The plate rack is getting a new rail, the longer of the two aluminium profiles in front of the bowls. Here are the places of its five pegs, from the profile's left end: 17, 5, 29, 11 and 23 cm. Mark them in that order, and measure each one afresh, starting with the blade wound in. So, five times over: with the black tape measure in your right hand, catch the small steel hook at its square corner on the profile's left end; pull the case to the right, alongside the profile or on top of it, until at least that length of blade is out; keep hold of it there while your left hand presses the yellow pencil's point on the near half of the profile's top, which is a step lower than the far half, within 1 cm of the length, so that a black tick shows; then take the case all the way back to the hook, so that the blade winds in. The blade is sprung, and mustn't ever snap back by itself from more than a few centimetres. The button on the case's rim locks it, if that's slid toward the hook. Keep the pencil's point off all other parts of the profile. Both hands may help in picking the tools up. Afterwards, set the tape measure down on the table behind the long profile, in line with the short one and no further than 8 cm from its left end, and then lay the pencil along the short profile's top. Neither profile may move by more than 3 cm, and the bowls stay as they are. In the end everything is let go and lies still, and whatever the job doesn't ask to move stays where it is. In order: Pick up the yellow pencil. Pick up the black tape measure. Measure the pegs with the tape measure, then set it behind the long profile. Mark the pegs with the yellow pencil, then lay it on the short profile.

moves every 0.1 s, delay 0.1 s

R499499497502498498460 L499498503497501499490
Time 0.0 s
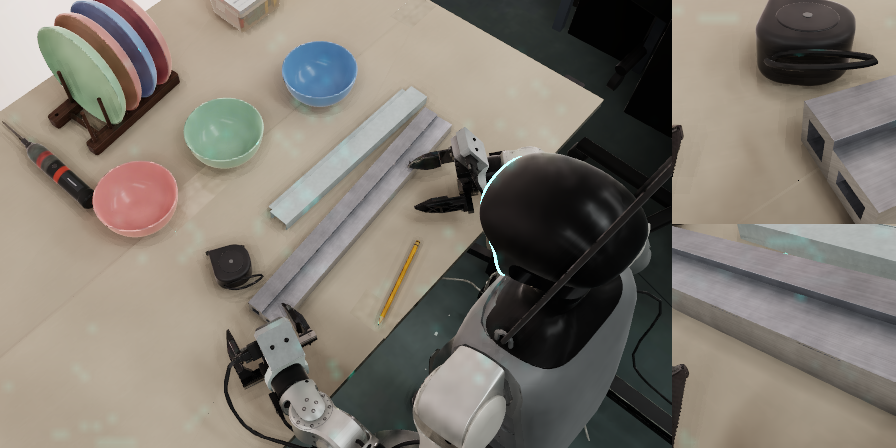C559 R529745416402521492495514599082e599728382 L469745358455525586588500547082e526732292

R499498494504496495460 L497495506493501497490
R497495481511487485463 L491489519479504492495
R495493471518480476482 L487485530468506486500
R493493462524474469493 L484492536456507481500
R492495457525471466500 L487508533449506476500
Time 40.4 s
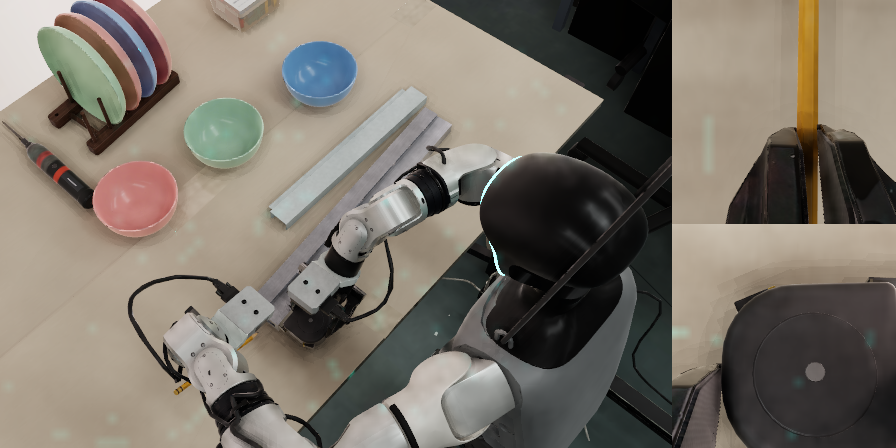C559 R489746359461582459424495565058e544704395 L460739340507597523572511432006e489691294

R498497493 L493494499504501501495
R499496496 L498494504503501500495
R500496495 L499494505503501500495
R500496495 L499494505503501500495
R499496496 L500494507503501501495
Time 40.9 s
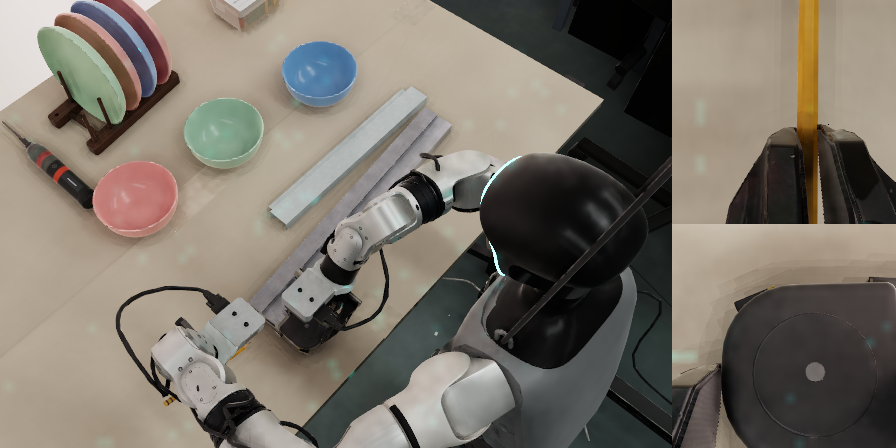C559 R488747357460583461425495566058e542704393 L458739338507597524572512431006e489690293

R499497496 L500495506
R499497497 L500497504
R499497497 L500498502
R499497497
R499498498
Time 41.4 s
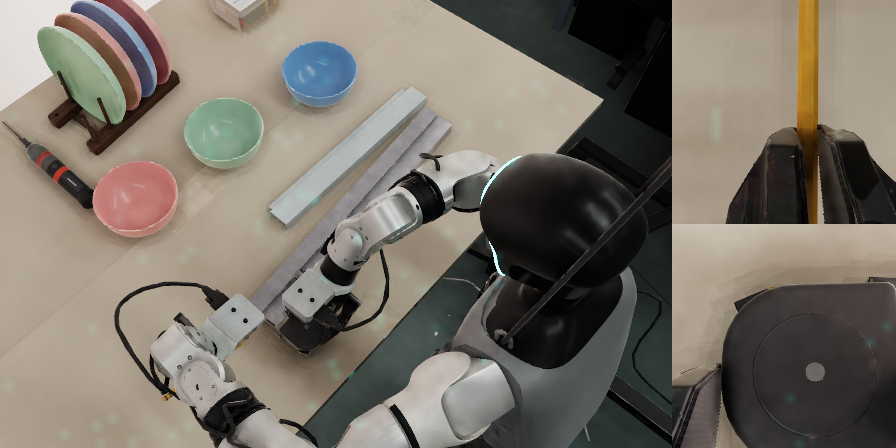C559 R488746357460583461425495566058e542704393 L458737339507596526572514432006e489690293

hold
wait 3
R499501501
R498501502
R498502505
R499504508
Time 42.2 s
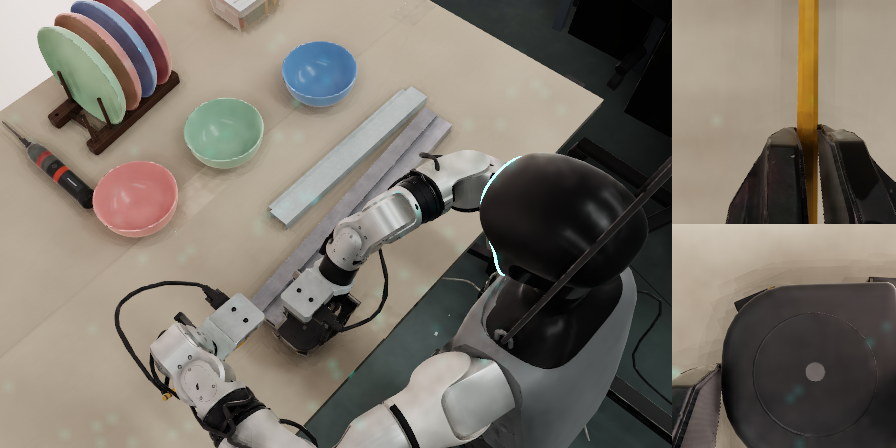C559 R487746356460582459424496565058e542704393 L458737339507596526571514431006e489690293

R502504510
R503503511
R506502509 L501500501
R508502507 L502500502
R515502515499499501490 L510499513
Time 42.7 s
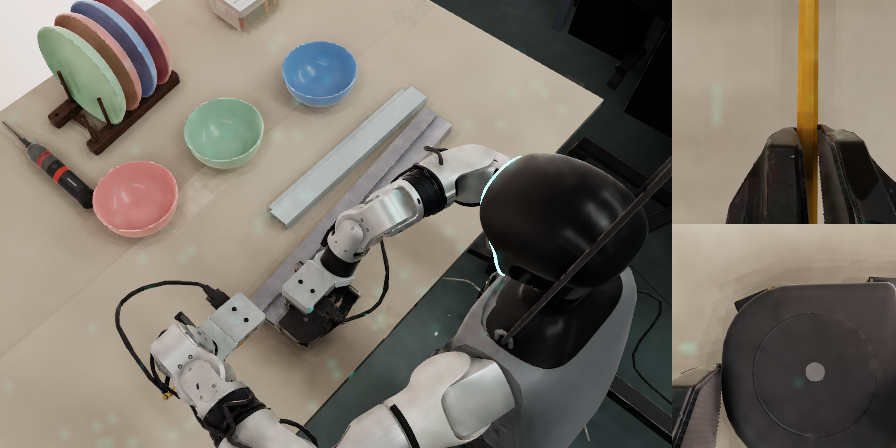C559 R488746360459582460425495565058e545703396 L458737339507596526571514431006e489690294

R522502523 L518498523
R535501538498499501490 L532497541
R544500547498499501490 L543499551
R550499555498498502490 L550501559
R549498553498497503490 L550504559497497500495
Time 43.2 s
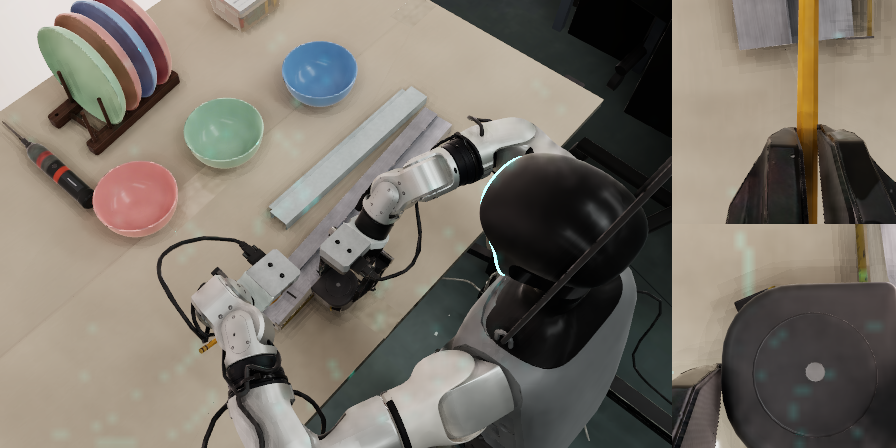C559 R501746376458580457425496566058e560702406 L471735357508595529570515430006e487693302

R549498555498496503490 L549507559497496501495
R548499557499497502490 L547508559497496502495
R549500563500498502490 L548511562497496502495
R549500563 L542512561497494503495
R545500560 L538514556498496502495
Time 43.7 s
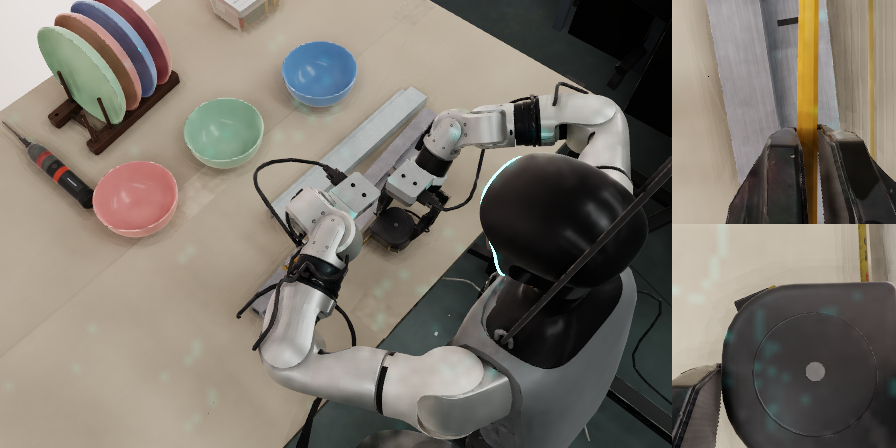C559 R522745401457576452422496563058e584696410 L496736388510596528569514429006e488698332

R541500554e511506496 L527512550499495503495
R530501539e505507497 L514509533499496503495
R521501528501503499490 L506505520499497503495
R511500515501503499490 L498503508500498503495
R508502509500503498490 L499501504500500503495
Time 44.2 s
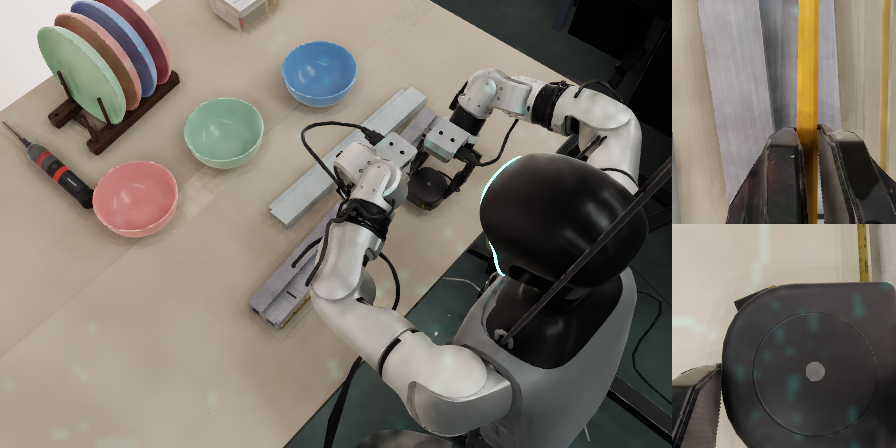C559 R534744417457576451421494561058e588697409 L508741405508596526572512432006e501698350

R507503506500503498490 L498499502500501503495
R507503506500503498490 L499499501500501503495
R506502505500503498490 L500499501500501503495
R506503505500504498490 L500499501500501503495
R505503504500503498490
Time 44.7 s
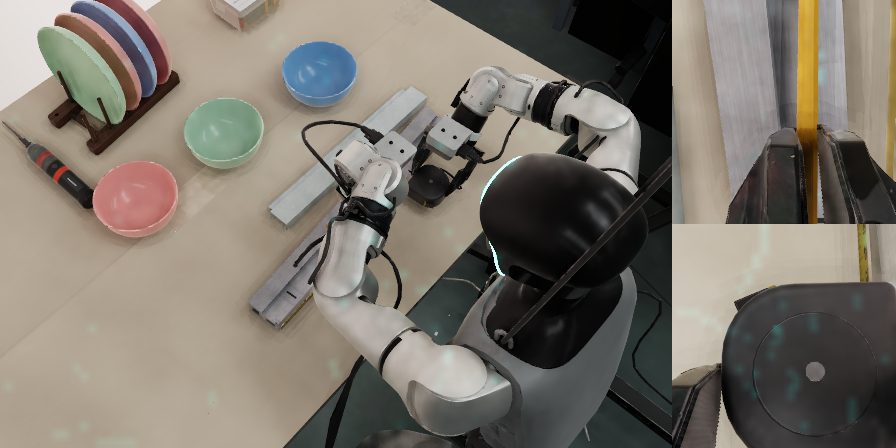C559 R535745418457576451421494561058e588698409 L507741405507596526572513432006e502698351

R503501503
R502500502
hold
hold
hold
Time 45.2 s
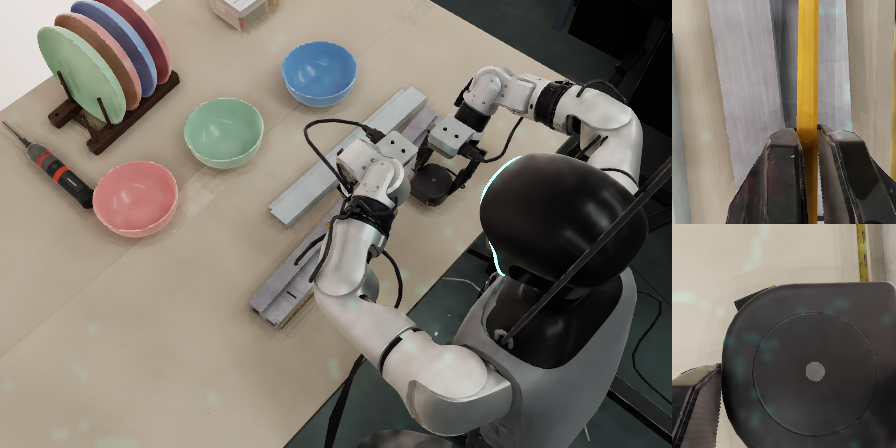C559 R536745419457576452422495563058e589697409 L507740405506596526572514432006e502698351

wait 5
L500505500
L500510501
L499512500
L498511500
L498507499
L498504500
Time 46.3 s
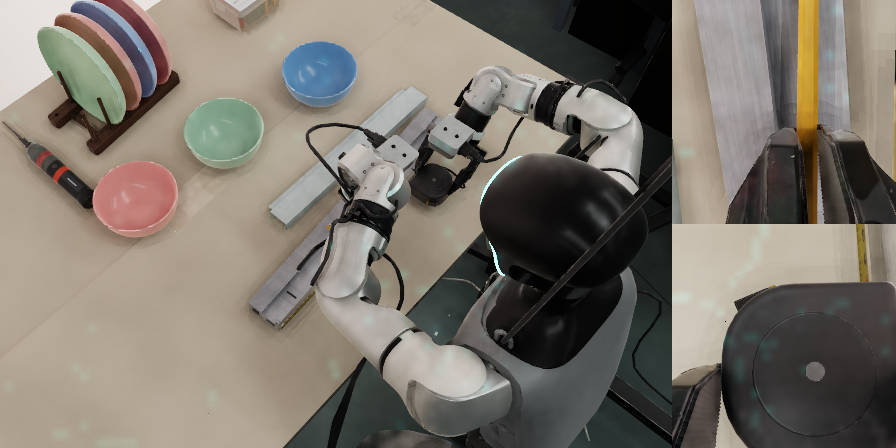C559 R536745419457576452423495563058e589697409 L507743405506596527571515431006e502700351

L499503499
L499503499
L499503499
L499503499
L499503499
L499503499
L499503499
L500502499
hold
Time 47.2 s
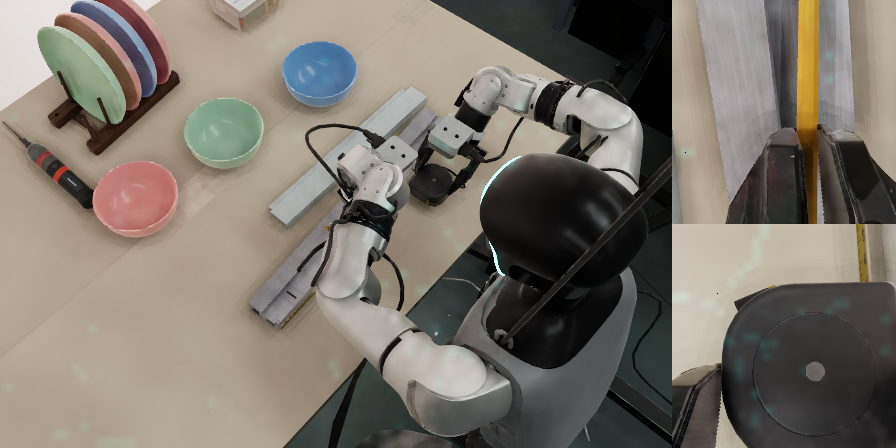C559 R536745419457576452423495563058e589697409 L507744406506596527571515431006e502700351

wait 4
L499495499
L499490498498500501495
R496500495 L495486493
R492500490 L491482489499500503495
R479500473 L479484472
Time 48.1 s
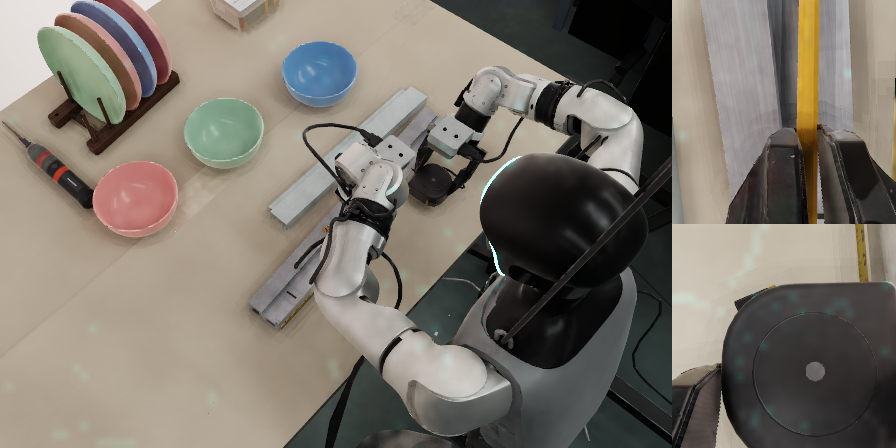C559 R535745418456576453423495563058e589697409 L505742403504597524572513432006e501698349

R467500458501500499490 L470485459
R458499446 L464487447
R454499441503500498490 L467488444501505499495
R454500439503500497490 L465487445502505499495
R455501440503501496490 L465488446503506499495
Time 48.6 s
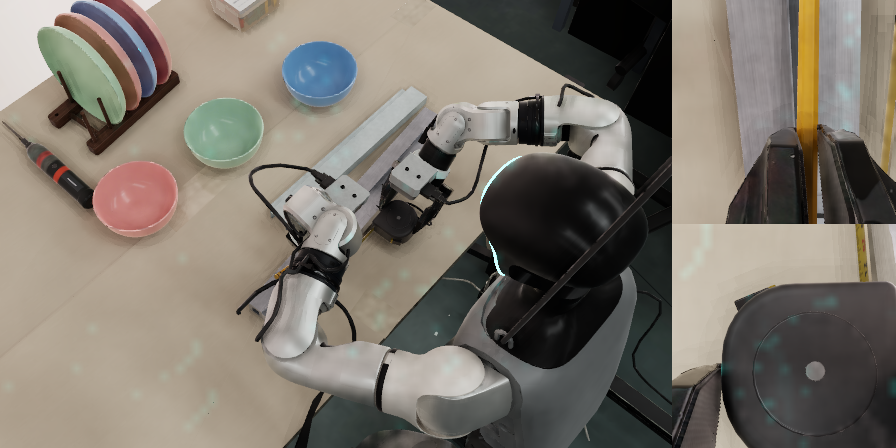C559 R517744395457578454423495563058e580699409 L485738377502598521575512435006e487696326

R456501441503502497490 L463490447504505499495
R457502444503503497490 L462491448504506500495
R457502447504503497490 L462492451504506500495
R456502449505502497490 L461493452504505500495
R461503459505502497490e447508464 L464494460505504500495
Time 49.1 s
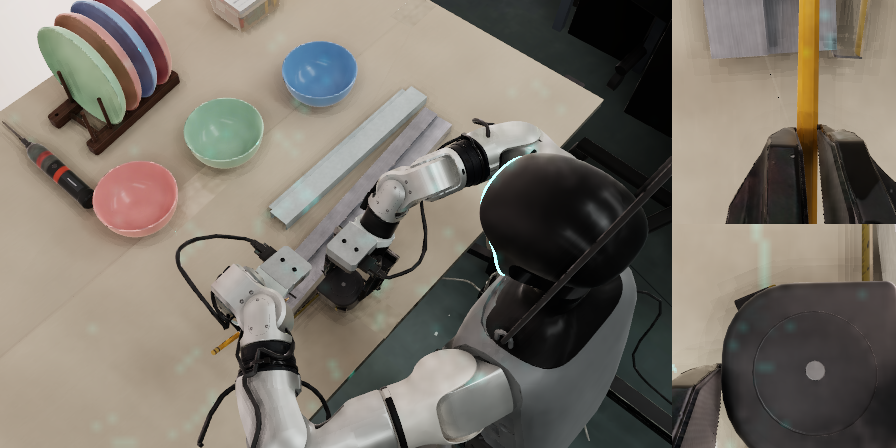C559 R499745370459580456423496564058e558705404 L469739352504598519573510433006e486693301

R466503463504501497490e456504463 L467494466505502501495
R475500479504502500490 L477495479505502501495
R483496482 L483494485504501501495
R492497490 L491494495503501501495
R495496491501499503490 L495494498
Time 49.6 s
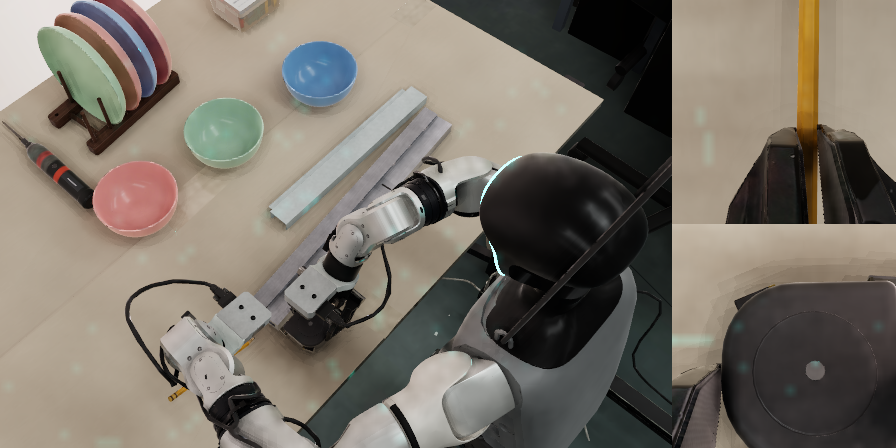C559 R489747358463584461425497566058e543707393 L459739339505597522572511431006e489690294

R496494493500498503490 L497494500
R496494493500498503490 L498494501
R497494492499497503490 L497494501
R497494492499497503490 L497494501
R497494492500497503490 L498495501
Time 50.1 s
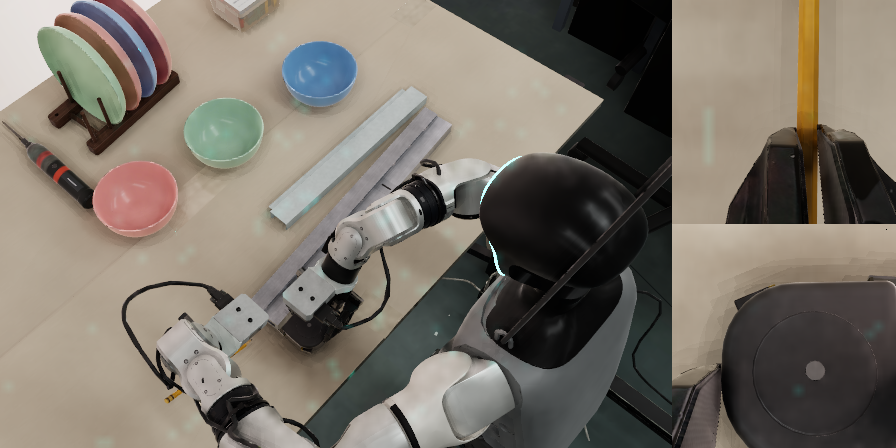C559 R489747358462584462425497567058e543707392 L458739339505597522571512431006e489690293

R497495494500498502490 L499497501
R498497496 L500498501
R498498499
hold
hold
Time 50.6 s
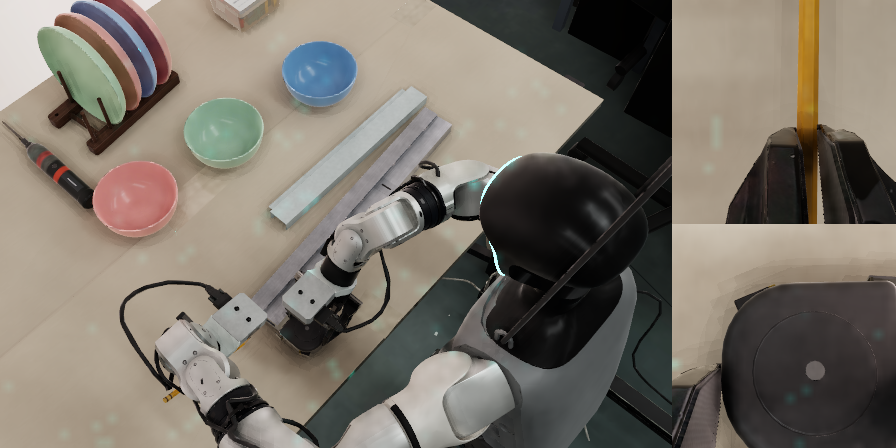C559 R488746356461583461424495565058e542707391 L458738339505597523572513431006e489690293

hold
hold
R498500501
R497501502
R497502504
R499504506
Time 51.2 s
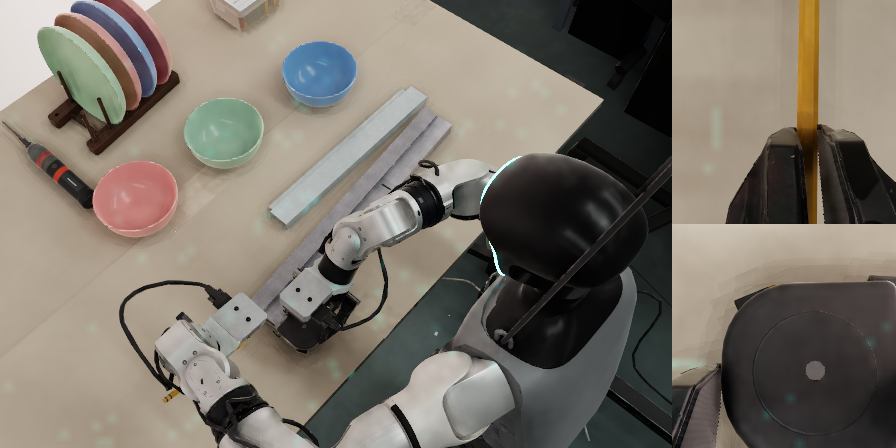C559 R487746357461583461425495566058e542706391 L458738339504597523572513432006e489690293

R502503507
R504502509
R506502507 L500500501
R507502505499499500490 L501500501
R514502512498499501490 L509497512
